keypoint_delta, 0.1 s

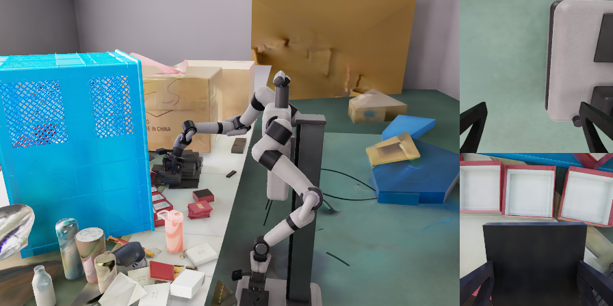R -308 750 1768, -33 89 -30, -58 5 81, 73. L 110 1117 1282, -7 100 1, 15 0 99, 89. Base. Camera 891, 0 34 94, 100 0 0

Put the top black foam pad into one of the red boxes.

R502507467499500503503500494 B500500500
